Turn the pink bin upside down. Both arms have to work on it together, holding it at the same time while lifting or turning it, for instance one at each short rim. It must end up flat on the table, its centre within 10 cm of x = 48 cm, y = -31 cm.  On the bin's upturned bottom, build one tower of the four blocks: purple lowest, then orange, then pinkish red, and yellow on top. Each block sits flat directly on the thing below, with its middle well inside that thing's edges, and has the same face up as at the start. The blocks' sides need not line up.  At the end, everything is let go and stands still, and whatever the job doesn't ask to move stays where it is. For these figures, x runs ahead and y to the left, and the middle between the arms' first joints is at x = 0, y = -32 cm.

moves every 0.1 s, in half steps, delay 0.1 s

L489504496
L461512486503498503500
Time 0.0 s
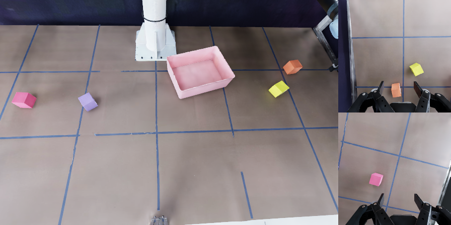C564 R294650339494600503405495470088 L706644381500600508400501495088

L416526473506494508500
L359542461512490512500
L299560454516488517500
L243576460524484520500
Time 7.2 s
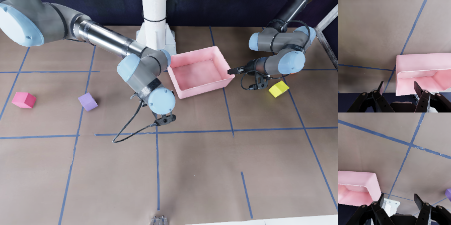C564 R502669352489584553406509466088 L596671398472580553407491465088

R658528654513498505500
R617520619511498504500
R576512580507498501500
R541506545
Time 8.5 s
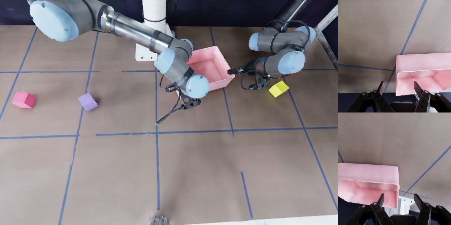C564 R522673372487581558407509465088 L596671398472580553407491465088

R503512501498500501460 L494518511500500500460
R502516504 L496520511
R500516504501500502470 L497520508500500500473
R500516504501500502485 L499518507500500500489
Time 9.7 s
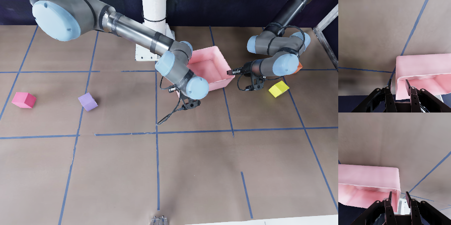C564 R522677373486581558407509465044 L595677400472580553407490465044

R495516504500500500460 L502514504499500498460
R494512502500500500460 L501510502499500498460
R494510502500500500460 L501506502499500498460
R494510501 L501504502
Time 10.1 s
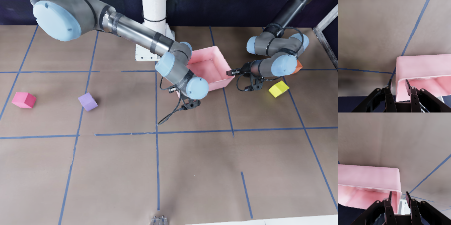C564 R523678373487581557407509465031 L595678400472580553407491465028

R494508501500500500470 L501502502500500500473
R496506500500500500484 L501502502500500500489
R499502503500500500495 L500500500500500500495
R499502503500500500495 L500500500500500500495
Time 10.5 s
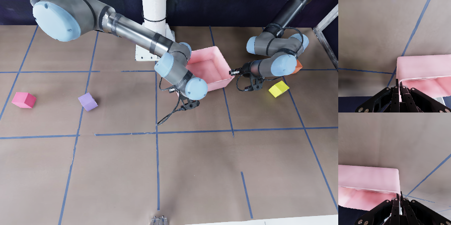C564 R522679373486581557407509465005 L595679400472580553407491465005

R499502503500500500495 L500500500500500500495
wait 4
R498490501 L499488498
R498478501497502499495 L499478498497502499495
R496466500495502498495 L498466496495502498495
R497470497 L498468494
R497476497 L498476494
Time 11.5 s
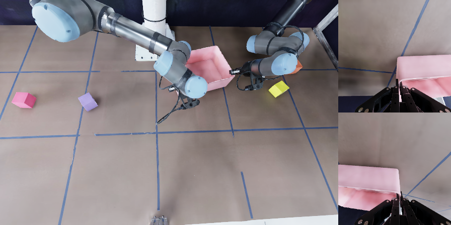C564 R522677374487582556407509465005 L595676400473581552406491466005

R498484496 L498484496
R498490496 L499490498
R500494496 L499494498
R500496496 L499496498
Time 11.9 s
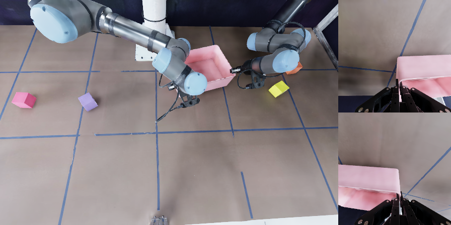C564 R521675374488582555407509466005 L595675400474582551406491466005

R500496496
hold
R496488495496500500495 L496488495495500498495
R493478494490502498495 L493480490489502496495
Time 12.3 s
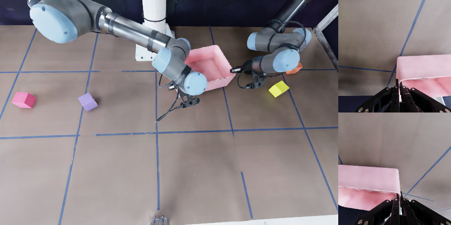C564 R521675373488582555406509466005 L595674400474582551406491466005

R489470494485502496495 L492470486484502494495
R486464493482502493495 L488464483482502493495
R486462493479504492495 L488460483480502493495
R486462493479504492495 L488460483480504493495
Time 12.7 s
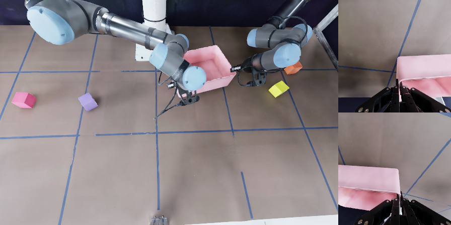C564 R520671372489585551406509466005 L594671398476585546406491468005

R485462491477504492495 L488460481477504492495
R484462489477504492495 L487460480477504492495
R482460488475504493495 L486460478475504491495
R482460488475504491495 L485460476475504491495
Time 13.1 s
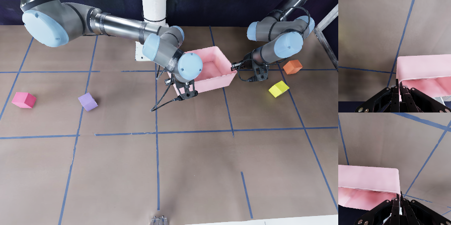C564 R518666371493590543406509467005 L592666396479590539405491470005

R480462489475504491495 L483462477475504491495
R480462489475504491495 L483464477475504491495
R480464489473504492495 L483464477475504491495
R480466489472504490495 L483466475473504492495
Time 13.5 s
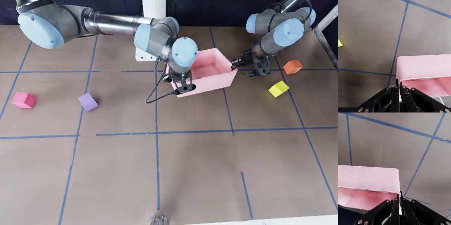C564 R516661369497594533406508468005 L590661393483594529404491473005

R480468489473504492495 L483466475473504492495
R479470487472504490495 L482468473473504492495
R477470488472504490495 L482468473472504490495
R477470486470504491495 L481468471470504491495
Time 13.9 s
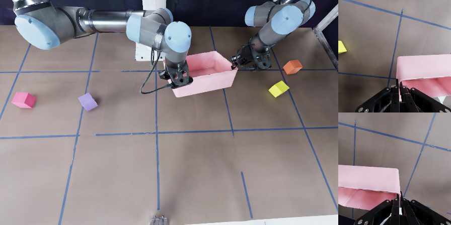C564 R513656367501598520405508469005 L588656389487598517403491476005

R477472486471504493495 L481470471472504490495
R476472484471504493495 L480472469470504491495
R474474485470504491495 L478474470470504491495
R473476483468504492495 L478474468468506492495
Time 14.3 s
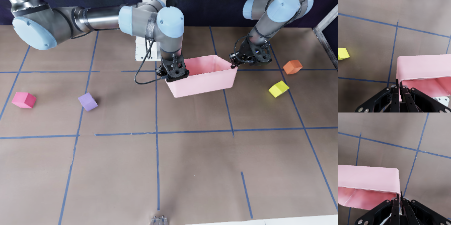C564 R510652365505600508405507470005 L586652386491599505403492479005

R473476483468504492495 L477474466468506492495
R472478481466504493495 L476476465468506492495
R470478480466504493495 L474478465466504493495
R470480480466506493495 L473480464466504491495
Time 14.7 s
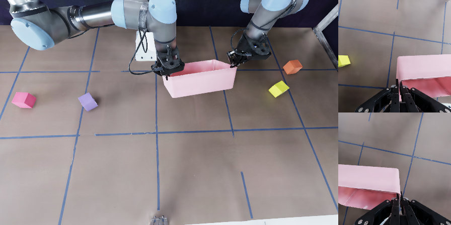C564 R508650363508600496405507470005 L583650382494600493402492482005

R470482480468506492495 L474482465468504492495
R470484480468506492495 L473484464468504492495
R469486479466506493495 L473486464466504493495
R469488479466504493495 L473488462466506493495
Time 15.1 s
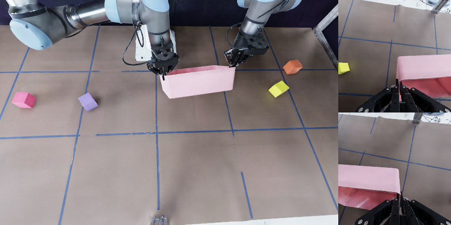C564 R504647360512597481404506472005 L579647377497597478401493485005

R469490479466504493495 L473488464466504493495
R469494479467504495495 L471492463466506493495
R466496477467504495495 L471494463466504493495
R466498477467506495495 L470496461466504493495
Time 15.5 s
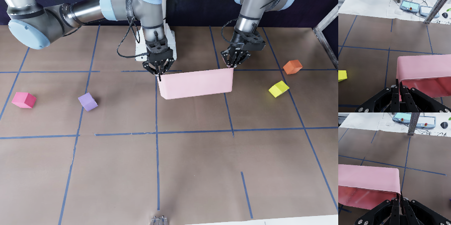C564 R500645357514593467404505473005 L576645373499593464401494488005

R466498477467506495495 L471498463469504494495
R466500477467506495495 L471500463469504494495
R466502477467504495495 L470502461469506494495
R466504477467504495495 L470506461467506495495
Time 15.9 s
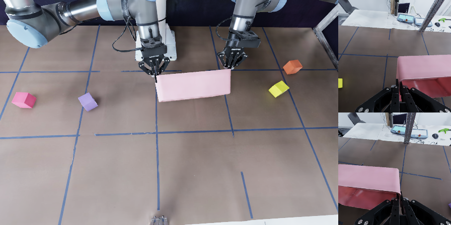C564 R496645354515588454403503475005 L572645368500588452401495491005

R466506477467504495495 L470506461467506495495
R466506476467504495495 L470508461467504495495
R466506476467506495495 L468508461467504495495
R466506476468506496495 L468508461469504494495
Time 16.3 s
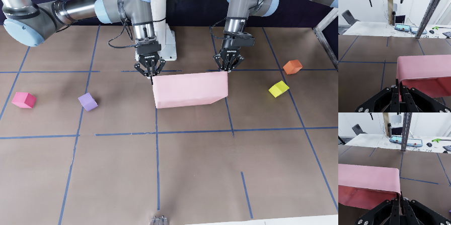C564 R492645351516580442403502476005 L569645363501580440400496494005

R466506477470506496495 L471508463469504494495
R466506477470504496495 L471508463470504496495
R466508477470504496495 L471510463470504496495
R466508477470504496495 L469510463470504496495
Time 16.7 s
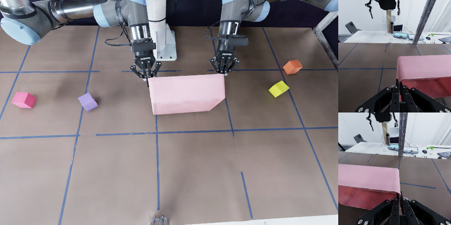C564 R488645348516572432402501478005 L565645358501572431400498496005

R468508477471504497495 L472510464472504495495
R468510477471504497495 L470510465472504495495
R468508477471504497495 L470508465472504495495
R466508477471504497495 L470508465472504495495
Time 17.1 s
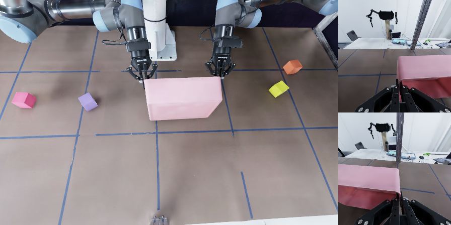C564 R485646345516564425402501480005 L562646354501564423400499497005

R466508477473504498495 L470508465472504497495
R466508477473504498495 L470508465472504497495
R466508477473504498495 L470508465472504497495
R466508477473504498495 L469508463472504497495
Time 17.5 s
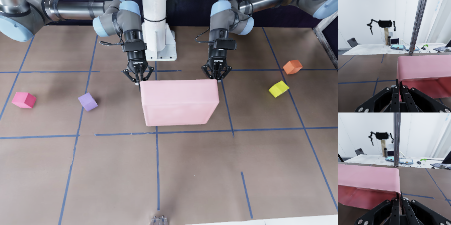C564 R480646341515553417402499482005 L557646349500553415400500500005

R466508477471504499495 L469508463472504497495
R466508477473504498495 L470508465472504497495
R466508477473504498495 L470510465472504497495
R466510476473504498495 L468510466473504498495
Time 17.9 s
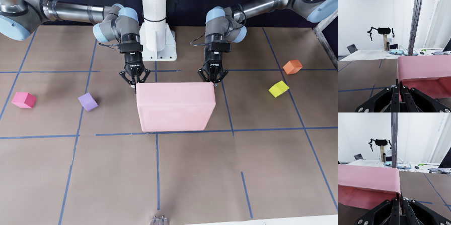C564 R476646338514543411401498483005 L554647345499543410400501501005

R466510476471504499495 L468510466473504498495
R465510474471502499495 L468510466473502498495
R466510476473502498495 L469510468473502498495
R467512473473502498495 L469512468473502498495
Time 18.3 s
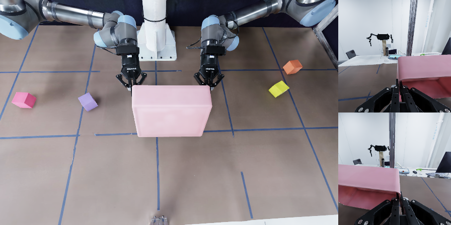C564 R472647335513532406401497485005 L550648340498533406400502503005

R467514473473502498495 L469514470473500498495
R467518473473500498495 L468516470473500498495
R466518471473500498495 L468518470473500498495
R463518470473500498495 L468518470473500498495
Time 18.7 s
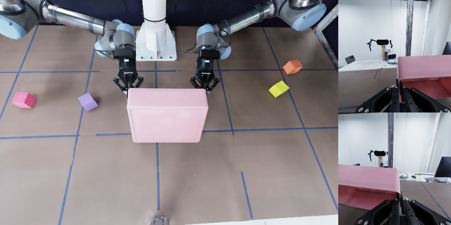C564 R468649332513522403401496486005 L546649336498522403400503503005

R465518469473500498495 L468520470475500498495
R465518469474500500495 L468522472475500498495
R466520471474500500495 L468522472475500498495
R467520473476502500495 L469522474475498498495
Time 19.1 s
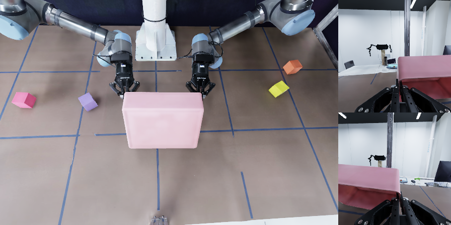C564 R464651328514511402401495486005 L542651333498511401400504503005

R470520480478502499495 L472524481480498498495
R473522488482502499495 L476524491482498499495
R480522504489500500495 L483526507491500499495
R486524519497500499495 L487526521
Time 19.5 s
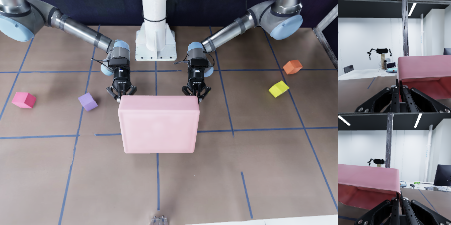C564 R461653326513502401401494487005 L538653330498503400400505502005

R489526531503500501495 L492528532502500499495
R493528540506500499495 L495528539506500499495
R493528544509500501495 L497530543509500501495
R496528545509500501495 L497530545511500500495
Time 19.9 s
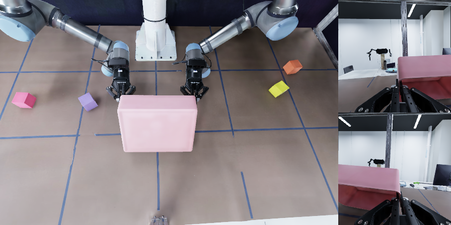C564 R460656329513504401401495487005 L537656334498504400400505502005

R496528545509500501495 L498530546511500500495
R496528545510500502495 L498528546511500500495
R495530544516500502495 L499528544515500500495
R496528541520500502495 L500526539518500501495
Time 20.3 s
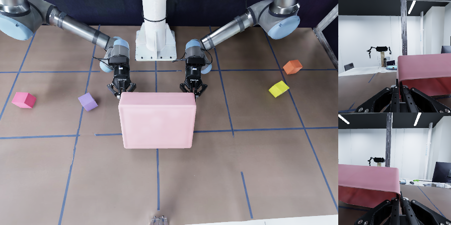C564 R460659334513507401401495487005 L537659339498508400400505502006

R497528538523500503495 L501526537522500501495
R496528537525500502495 L500526535525500502495
R496524532523500503495 L499522529522500501495
R498522525519500503495 L500520524520500502495
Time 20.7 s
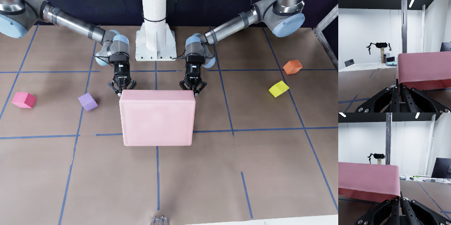C564 R459661338513517402401496486005 L537662343498517402400504503006

R497516519513500501531 L501514517513500501531
R499512513509500501531 L500512511509500501531
R499510509504500500531 L501508508504500500531
R499508507503500501531 L502506504502500499531
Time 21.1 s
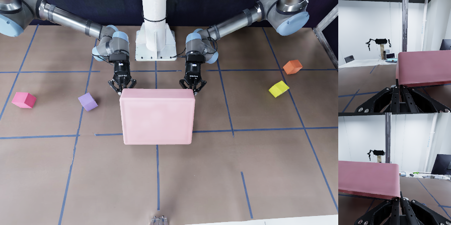C564 R459663340513522403401496486017 L537663345498522403400503503020

R500504504501500502519 L500506504502500499516
R500504504500500500505 L499504503
R502502504 L499504503
R501502502 L499504503
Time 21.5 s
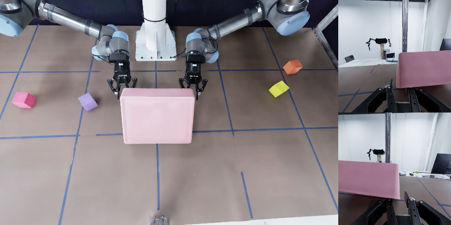C564 R459663340512522403401496486036 L537663345498523403400504503036

hold
hold
hold
hold
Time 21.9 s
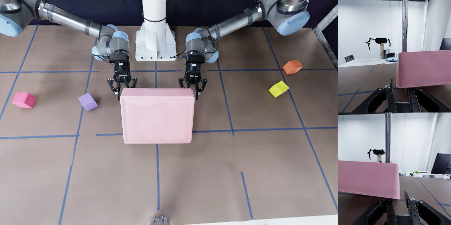C564 R459663340512522403401496486036 L537664345498523403400504503036

hold
R501506508 L499508509
R501516517 L498516516498498501500
R500524524 L498524525
R500530530502502499500 L497528529499496503500
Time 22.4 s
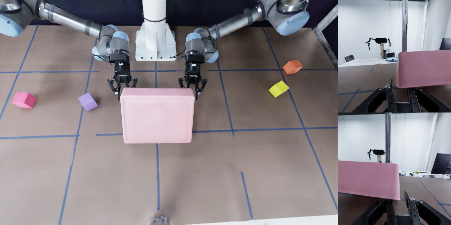C564 R459664341513522403401496486036 L537665346498523403400504503036

R499534533 L496530532
R498534536 L497532534
R496536537500504500500 L495534535
R496536537 L497534534500496500500
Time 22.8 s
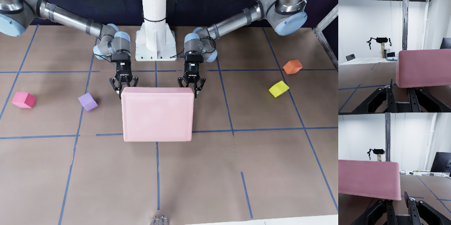C564 R459668345512522403401497487036 L536669350499523403400503501036

R497538534502504499500 L497536534503496501500
R496540532504504500500 L496538532
R498542531506504499500 L497538529505496502500
R497542529506504499500 L497540529507496501500
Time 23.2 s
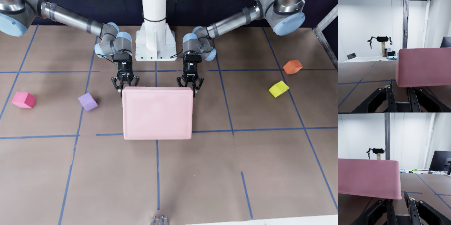C564 R459673349510523403401497489036 L536673354500524403400502500036

R497542529508502499500 L497540529507496501500
R497542529508502499500 L497540529507496501500
R497542529509502501500 L497540528507498501500
R497544529509502501500 L497540528508498503500
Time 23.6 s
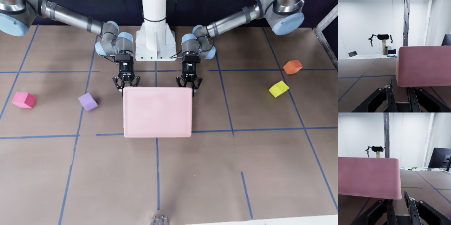C564 R459677352509526404401498490036 L536678357502526404400502499036

R497544528511504500500 L496542526510498502500
R498546527513504501500 L496544526512496502500
R498546525515504500500 L497546523514496503500
R500546524515504500500 L497544523516496502500
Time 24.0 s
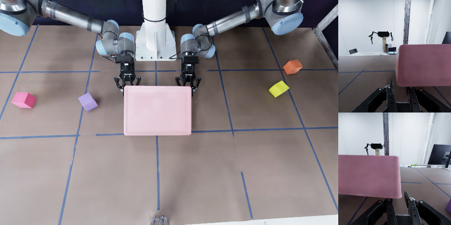C564 R459683356508530405400499491036 L535683361503531405400501498036

R500546524517504499500 L497544523516496502500
R501546523517504499500 L497544523516496502500
R501546523517504499500 L494544522516496502500
R501546523518504501500 L494544522516496502500
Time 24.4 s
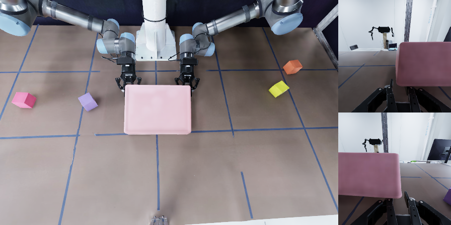C564 R459688359507537407400499493036 L535689364504537407400500496036

R503546523515502500500 L493544520514496503500
R502546521513502501500 L493544518512498502500
R502544519509502501500 L494542516510498502500
R500534526513502501500 L495534524513498501500
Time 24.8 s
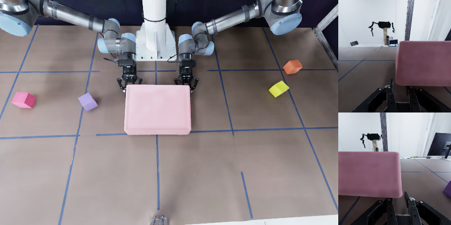C564 R459694361506542410400500494036 L534694366505542410400500495036

R499524533518502501500 L495522533518498501500
R499514542522502501500 L496512541522498501500
R496506547525502502500 L496504545525500502500
R494504551527500502500 L497502549527500502500
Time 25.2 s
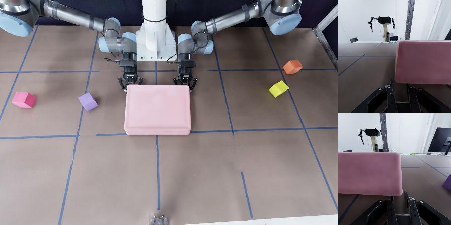C564 R460696365505549413400500494036 L534697370505549413400500494036

R495502539520500502500 L497500538520500502500
R495500539531500502500 L497498538529500503500
R496500541540500502500 L498498540540500502500
R494494542552500504500 L498492540552500504500
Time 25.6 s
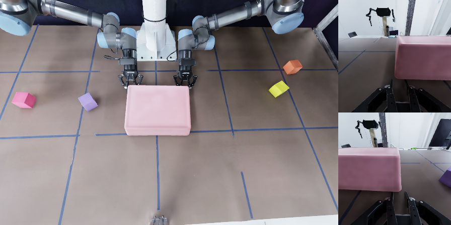C564 R460697370505558419400500494036 L533697375505559419400500494036

R493488540556500504500 L499486538558500503500
R493478534559500505540 L499476533558500503540
R495468528558500503540 L499466529558500503540
R495460519554500503540 L500458520552500504540
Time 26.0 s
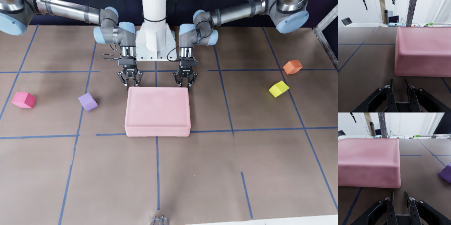C564 R459696375503576435400500494036 L533696380504576435400500494037

R495454513547500504540 L501452513547500504540
R495452509543500503538 L501450506542500501535
R498450505538500503524 L500448504538500503520
R499448503531500502511 L498448501531500502512
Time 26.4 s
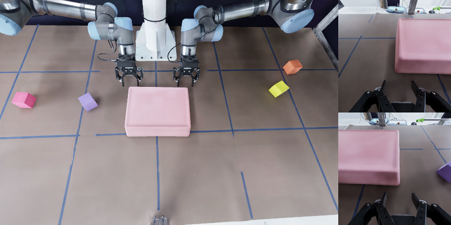C564 R459691376502587451400499494076 L533691381503587451400500494077

R498448501525500502512 L498446501525500502511
R498446501520500500500 L500446500520500502500
R498448501518500501500 L500446500516500502500
R498448501515502500500 L499446498516500502500
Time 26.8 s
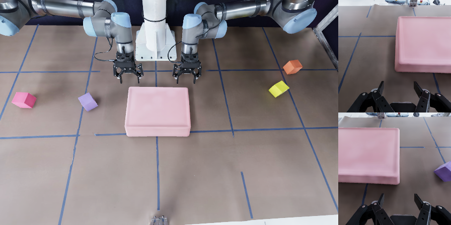C564 R459685376502591459400499494088 L533686382502592460400500494088

R498448501515502500500 L499448498513500501500
R498448501515502500500 L499448498513500501500
R498450501513500501500 L499450498513500501500
R498450501513500501500 L499448498513500501500
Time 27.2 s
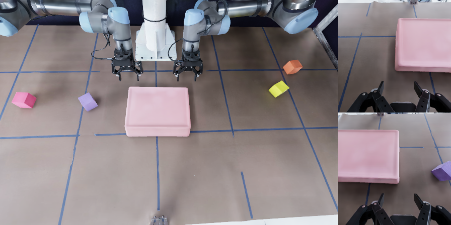C564 R459679377502594466400500494088 L533679382502594467400500494088

R498450501513500501500 L500448500513500501500
R498448501513500501500 L500448500513500501500
R498448501514500503500 L500448500513500501500
R498448501514500503500 L499448498513500501500
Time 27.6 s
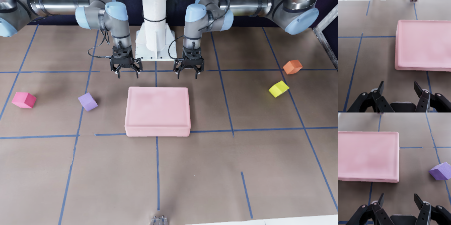C564 R459674377501596470400500494088 L533674382502596471400500494088

R498448501516500502500 L499446498514500503500
R498448501515500500500 L499446498514500503500
R498450501515500500500 L499448498513500501500
R498448501513500501500 L500448500513500501500
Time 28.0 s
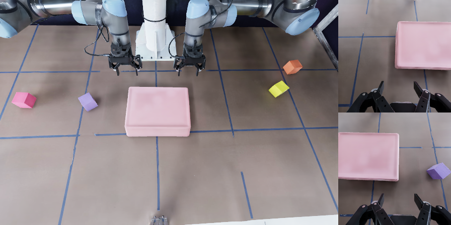C564 R459667377501597477400499494088 L533667382501598478400500494088

R498448501513502501500 L500448500513500501500
R498448501513502501500 L500448500513500501500
R498448501513502501500 L500448500513500501500
R498448501513500501500 L500446500513500501500
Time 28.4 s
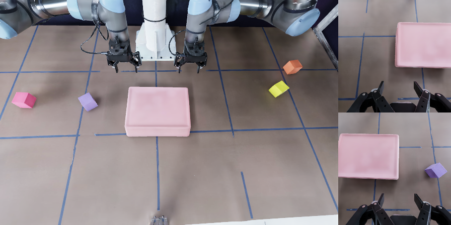C564 R459661377500598483400499494088 L533662382501599483400500494088

R498448501515500500500 L499446498514500503500
R498456501513500501500 L499454498512498502500
R498468501509500501500 L499466498509498501500
R498478501 L499478498
